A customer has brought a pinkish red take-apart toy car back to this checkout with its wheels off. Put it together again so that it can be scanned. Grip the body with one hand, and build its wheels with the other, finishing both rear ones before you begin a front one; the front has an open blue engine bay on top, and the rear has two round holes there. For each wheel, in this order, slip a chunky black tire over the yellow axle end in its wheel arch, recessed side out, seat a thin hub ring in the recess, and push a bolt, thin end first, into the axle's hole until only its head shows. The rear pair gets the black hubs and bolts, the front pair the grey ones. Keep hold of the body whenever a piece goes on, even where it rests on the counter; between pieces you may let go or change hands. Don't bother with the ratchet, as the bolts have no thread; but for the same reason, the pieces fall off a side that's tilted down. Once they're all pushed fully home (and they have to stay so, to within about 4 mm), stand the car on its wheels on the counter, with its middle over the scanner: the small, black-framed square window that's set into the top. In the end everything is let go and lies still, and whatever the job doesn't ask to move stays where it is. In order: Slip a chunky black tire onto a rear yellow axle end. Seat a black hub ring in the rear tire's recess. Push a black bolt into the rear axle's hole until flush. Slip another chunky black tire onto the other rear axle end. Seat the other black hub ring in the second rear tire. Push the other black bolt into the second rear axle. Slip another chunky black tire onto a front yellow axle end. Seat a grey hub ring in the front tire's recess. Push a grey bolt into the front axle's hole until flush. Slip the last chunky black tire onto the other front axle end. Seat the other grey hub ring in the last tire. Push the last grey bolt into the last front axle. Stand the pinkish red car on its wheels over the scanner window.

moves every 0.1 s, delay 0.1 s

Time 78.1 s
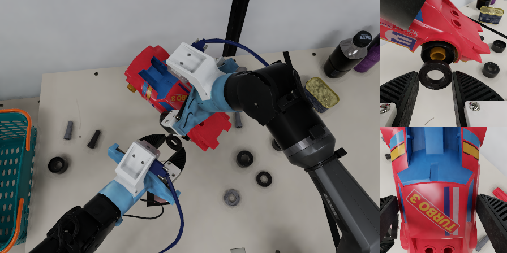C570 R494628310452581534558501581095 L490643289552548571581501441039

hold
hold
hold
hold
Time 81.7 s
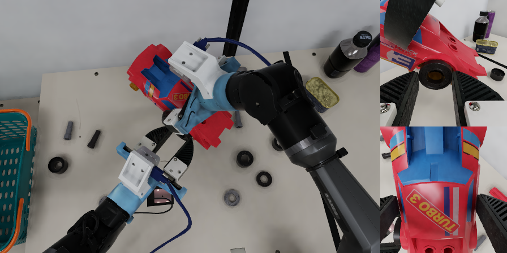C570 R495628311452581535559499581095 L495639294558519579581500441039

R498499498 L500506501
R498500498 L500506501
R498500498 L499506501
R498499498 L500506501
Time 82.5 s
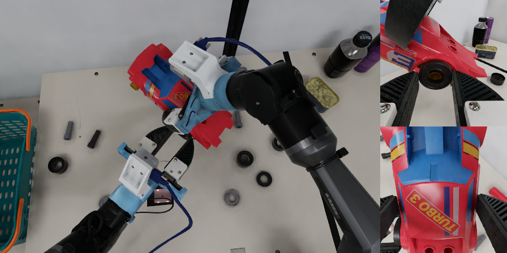C570 R495628311453581535559499581095 L495639294558516580581500441039

R498500498 L499505500
R498500498 L499505500
R498500498 L499505500
R498500498 L499504500
R498500499 L499504500
R498499499 L499503500
R499499499 L499503500
R499499498 L500503500
R499499499 L500502500
R499499499 L500502500
L500502500
L500502500
L500502500
hold
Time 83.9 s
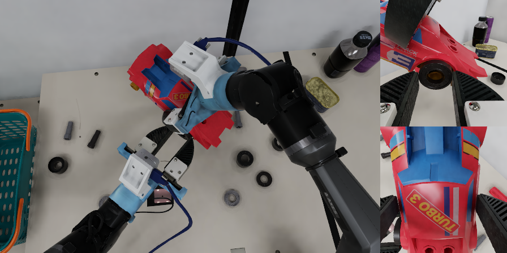C570 R495628311453581535559499581095 L495640294558516580581500441039

hold
L497502497
L495502494
L491502492496499503490
L489499491494499505490
R503499504 L487497491489500509490
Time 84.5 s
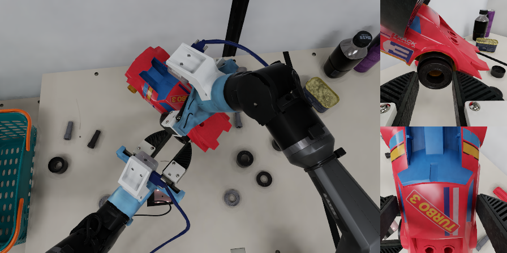C570 R493628309451581533558502581095 L493643292557523579581500441039

R505499506 L485497491484500513490
R508499508503501498490 L487495493484500513490
R510500510503501497490 L490491494487500510490
R510500510503501497490 L501486498494501505490
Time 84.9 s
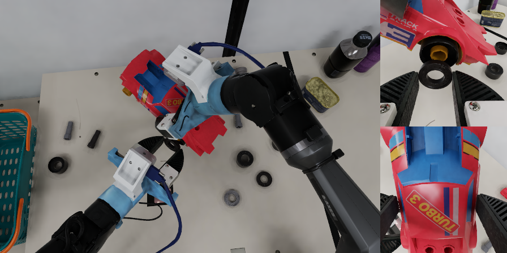C570 R492627308450581531558505581094 L488647289551548572581501442039

R509501509503501497490 L510482503
R508503508502501497490 L511480504502502498490
R505502506 L509482503504501498490
R502502503 L506486501503501498490
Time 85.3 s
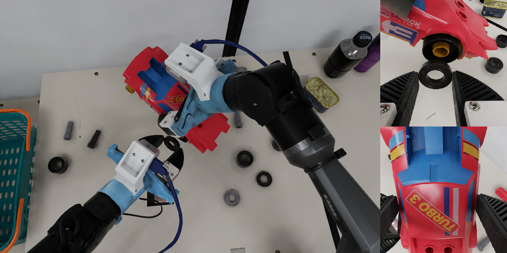C570 R494627309452581533559502581094 L489645289550552570581501441039

R500502502 L505487501503501498490
R500502501 L505486501504501497490
R500502501 L505485501504501497490
L505486501504501497490
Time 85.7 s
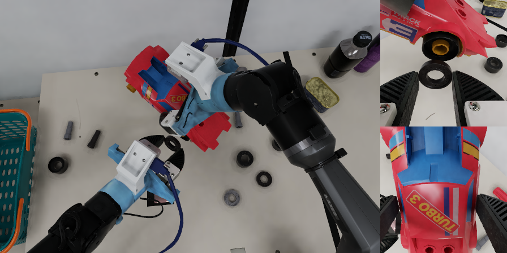C570 R494627310452581534558501581094 L490646289550552569581501441039

L504487502503501497490
L502489502503500498490
L501493501
L500497500
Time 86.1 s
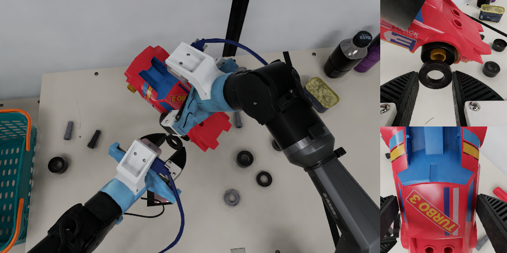C570 R494628310452581533558501581094 L491643290551549570580501441039

hold
hold
hold
hold
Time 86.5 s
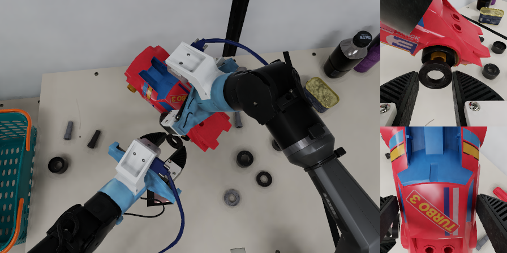C570 R494628310452581533558501581094 L491642290551549571581501441039

hold
hold
hold
hold
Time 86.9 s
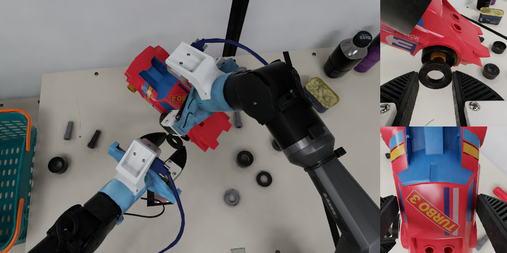C570 R494628310452581533558501581094 L491642290551549571581501441039

hold
L500501500498501502490
L501501499496501503490
L502501500496501503490
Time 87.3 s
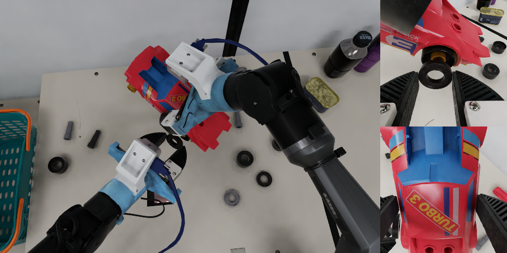C570 R494628310452581533558501581094 L491642290551550570580501441039

L502501501497501502490
L503501501
L503502501
L503503502
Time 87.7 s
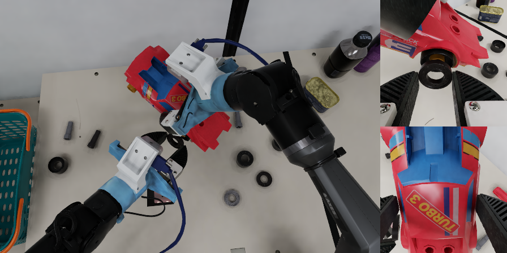C570 R494628310452581533558501581094 L491641290551551569580501440039

L503504502
L502504502
L502504502
L501504501
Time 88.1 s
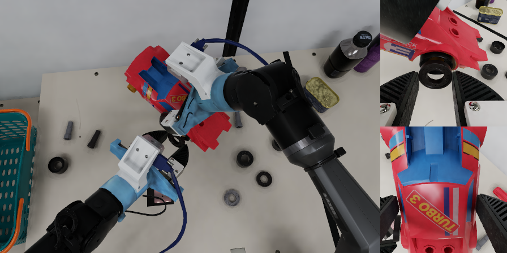C570 R494628310452581533558501581094 L492641290551551569580501440039

L501505501
L501505501
L501505501
L501504500
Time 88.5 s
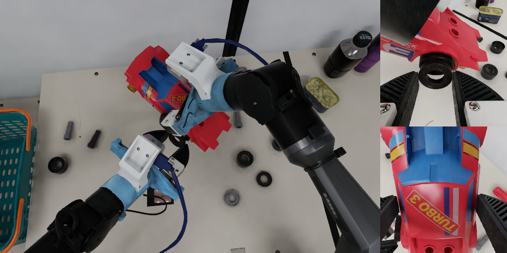C570 R494628310452581533558501581094 L492641291551552569580501440039

L500502500
hold
hold
hold
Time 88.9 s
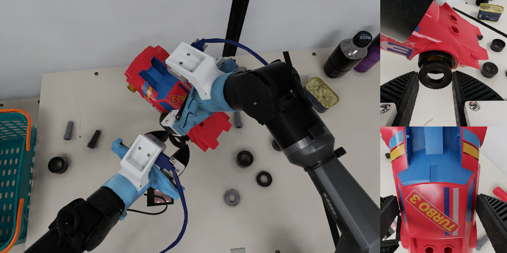C570 R494628310452581533558501581094 L492642291551552568580501440039

L500500501
L501499502
L501499502
L501498502
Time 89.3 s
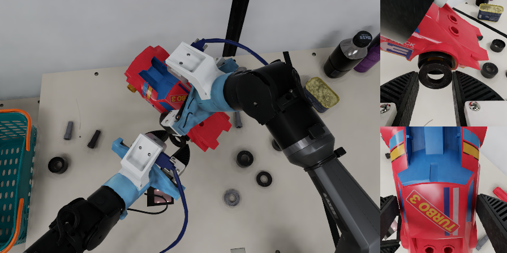C570 R494628310452581533558501581094 L493641291551552568580501440039

L501498502
L501498502
L501498502
L500498501
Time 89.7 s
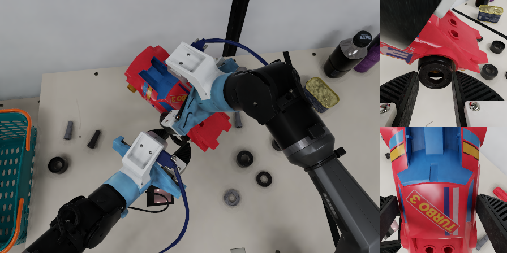C570 R494628310452581533558501581094 L493641292551552568580501440039

L500498501
L500498501
hold
hold
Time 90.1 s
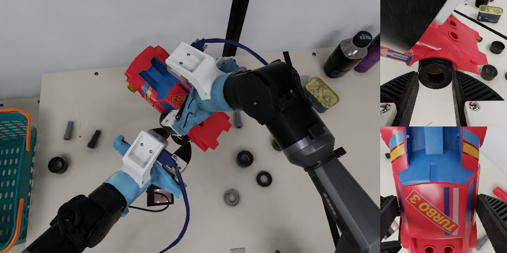C570 R494628310452581533558501581094 L493640292551553568580501440039

hold
hold
L499499501501499499490
L499498501503499498490
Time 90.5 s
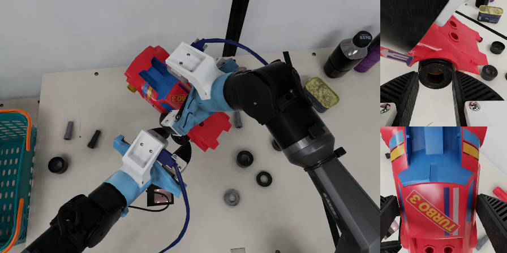C570 R494628310452581533558501581094 L493640292551553568580501440039

L500498502504499497490
L500499502505499497490
L500499501505499497490
L501500501505500497490
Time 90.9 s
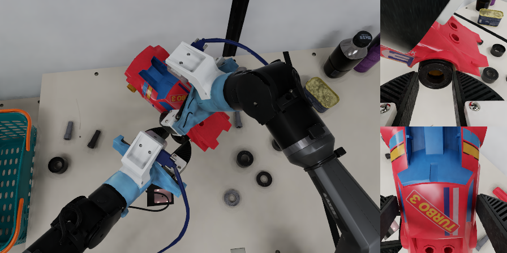C570 R494627310452581534559501581094 L493640292552549570580501440039

L501501501505500496490
L502501501506500496490
L501501501506500495490
L501502501506499495490
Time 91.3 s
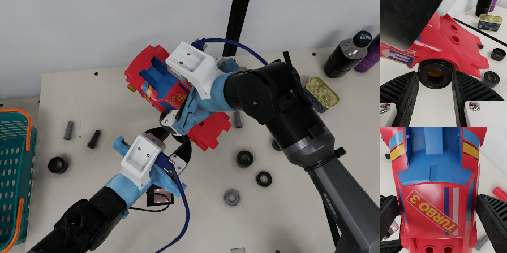C570 R494627310452581534559501581094 L494641293553544573580501441039

L501501501506499495490
L501501501506499496490
L501501501506498496490
L500501500506498496490
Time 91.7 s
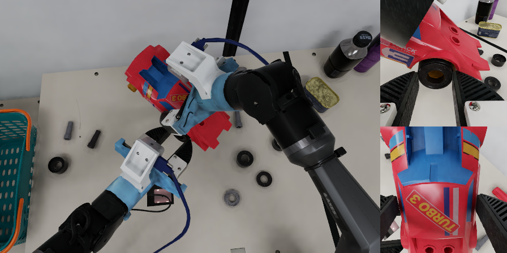C570 R494627310452581534559501581094 L494641293554537575581501441039

L500500500506499496490
L500500500506500496490
L500500500506500496490
L500500501506500495490
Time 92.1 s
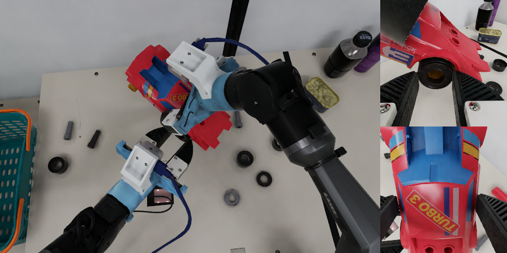C570 R494628310452581534559500581094 L495641294555531578581501442039

L499499501506500496490
L500499501505500496490
R498500499 L500498500504500497490
R498500499 L499498500504500497490
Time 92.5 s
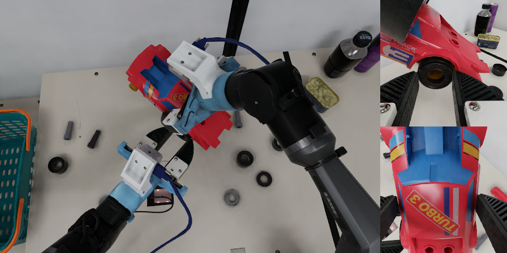C570 R495628311453581534559500581094 L495641294556525579581501442039

R498500499 L499498500503500497490
R498500499 L499498500503500498490
R498500499 L499498499
R499500499 L499498499
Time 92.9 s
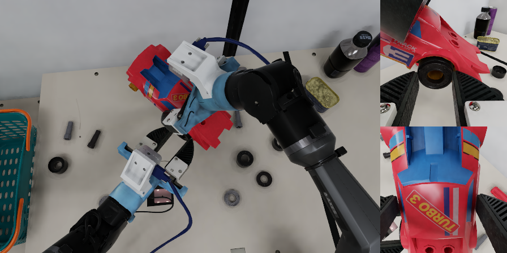C570 R495628311453581534559500581094 L495641294557523579581500442039

hold
hold
hold
hold
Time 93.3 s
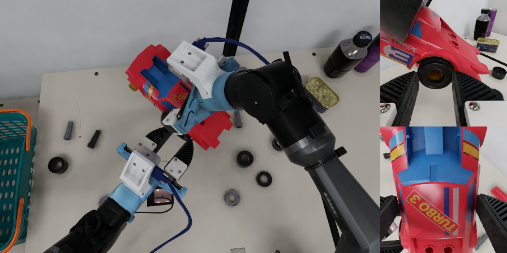C570 R494628311453581534559500581094 L495641294557522579581500442039

hold
L499500502501500499490
L498500503502501498490
L498500502
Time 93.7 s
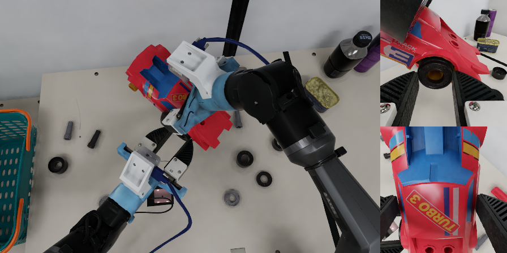C570 R494628311452581534559500581094 L495641294557521579581501441039

L498500502
L499500502500499499516
L499500501499499499516
L499500501499499500511
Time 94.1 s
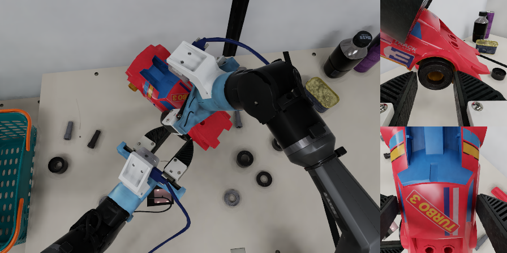C570 R494627310452581534559501581094 L495641294558519579580501441052

L499501501
L499502501
L499501501
L496502498500500499500
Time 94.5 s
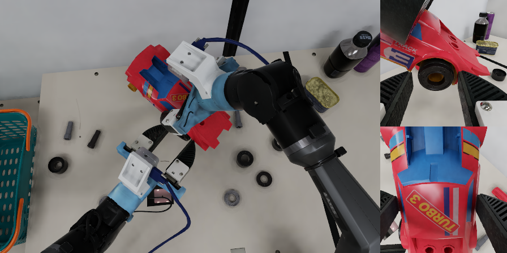C570 R494628310452581534559501581094 L495641294558519579581501441053

L494503494501500499500
L492503490502501498500
L491503487503501497500
L492501488504501497500
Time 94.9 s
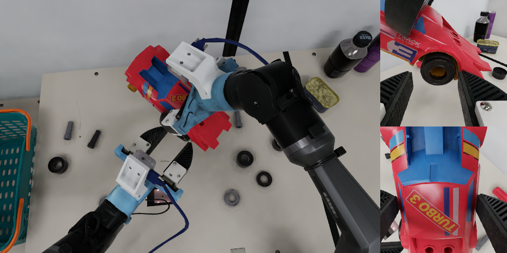C570 R494628310452581533558501581094 L492643292558518580581500441053

L494499490504502497500
L497498493503502498500
L499498495
L504498500501501499474
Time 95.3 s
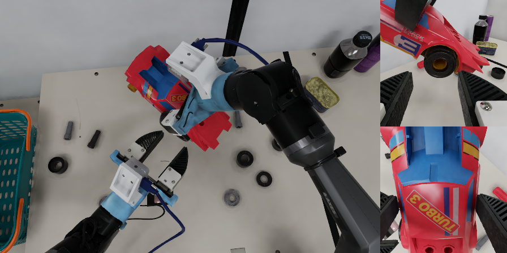C570 R494628310452581533558501581094 L491643291558514580581500441053

L506499503500501499474
L509498506500501499485
L511498509
L510499508
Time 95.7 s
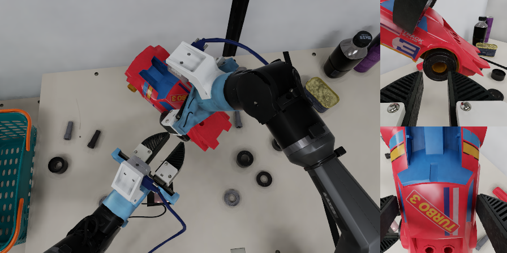C570 R494628310452581533558501581094 L492642293559513580581500441028

L508501505
L507502503
L507503503
L506502503
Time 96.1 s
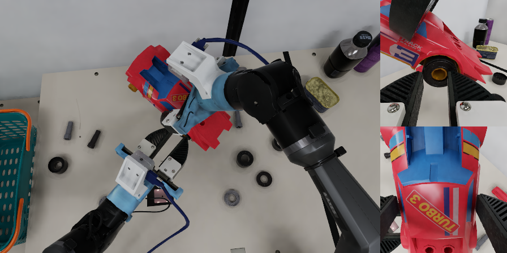C570 R495628311453581534559500581094 L494641295559513580581500441028

R498499499 L505502502
R497499498 L504502501
R497499498 L503502501
R497499498 L501502498499501501500
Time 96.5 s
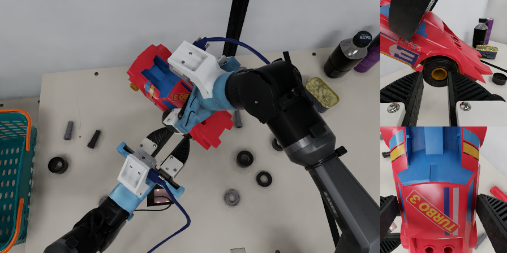C570 R495628311453581534559500581094 L494642295559513580580500441028

R497499498 L498503495498501502500
R497499498 L494504491496501503500
R498499498 L491504487495501504500
L490505485495501503500
L490505485496500503500
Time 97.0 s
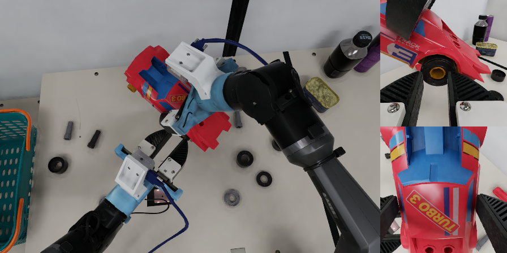C570 R493628310452581533559502581094 L493642292559517579580500440028

R504500503 L492505489497500502500
R504501503 L496504493
R503500502 L497503496
R502500502 L498503496
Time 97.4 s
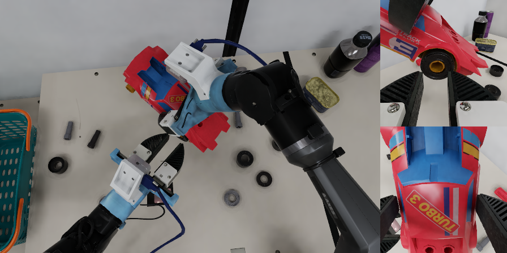C570 R493628310452581533559502581094 L491642291558520579580499441028

R502500501 L498503496
R502500501 L498503496
R502500501 L498502497
R502500501 L499501498
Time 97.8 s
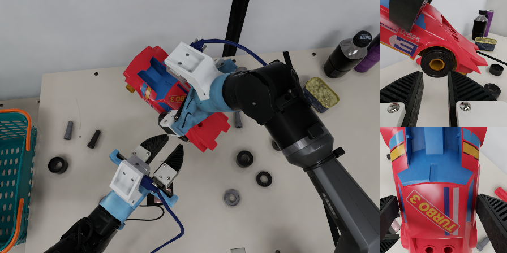C570 R493628310452581533559502581094 L491643290558520579580499441028

R502500501
hold
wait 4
L495503492
L489505485
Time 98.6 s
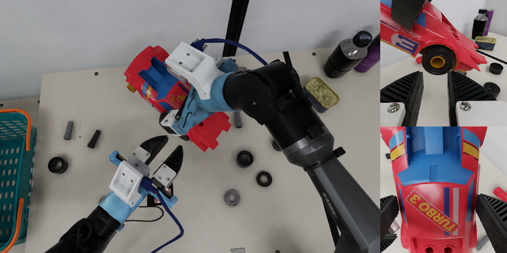C570 R494628310452581533559501581094 L490643289558521579580499441028

L480509488497501501500
L475510497495501500500
L469512506492500501500
L465517509489499502500
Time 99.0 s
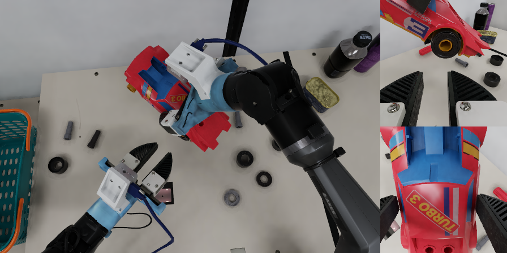C570 R494628310452581533559501581094 L482646287558525577580497441028

L458521514486497504506
L454522519485495506506
L447521523486492507506
L443519524487490508500
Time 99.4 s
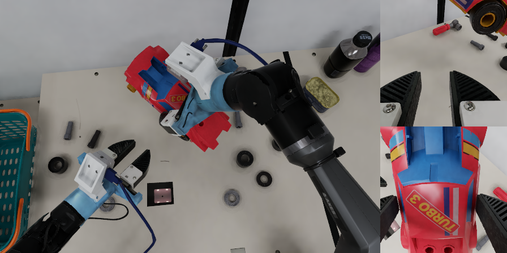C570 R494628310452581533559501581094 L466654291552541575584493446034

L438519522488488508500
L436520520488488509500
L439521516490488509500
L443522514491488508500
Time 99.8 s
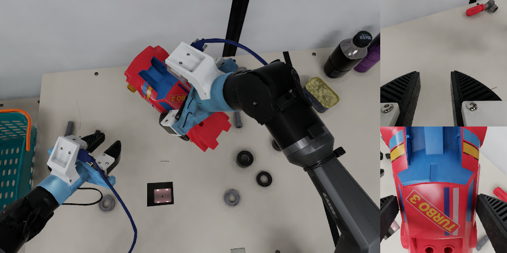C570 R494628310452581533559501581094 L446660297537555575591495459035

L450524511493489507505
L453525510494489506505
L469524508497493504500
L484522506499496503500
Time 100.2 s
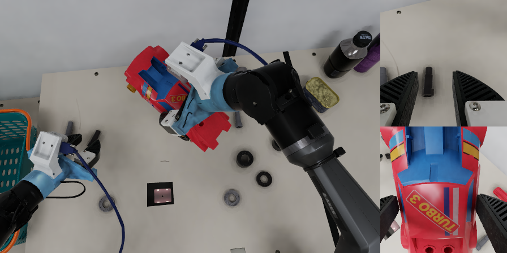C570 R494628310452581533559501581094 L431668298525563574595499469040

L494514505
L498508503
L500504501
L502503501
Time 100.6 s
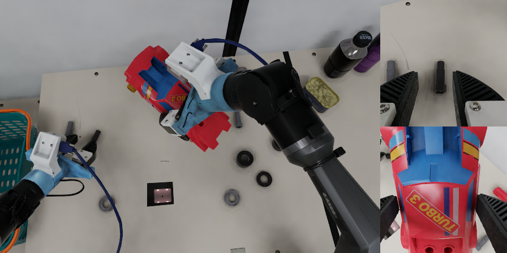C570 R494628310452581533559501581094 L429671299522563574596501471040

L502502501
L502502501
L502502501
hold
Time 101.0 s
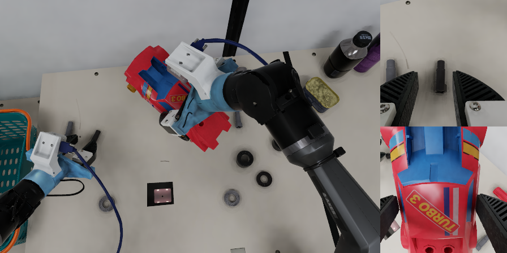C570 R494628310452581533559501581094 L429672300522564574596500471040

hold
hold
hold
L502503500500502500500
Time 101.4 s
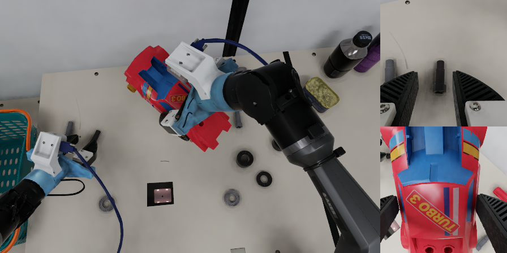C570 R494628310452581533559501581094 L429672300522563574596500471040

L503508500
L503514500500503500500
L503518500
L502517499
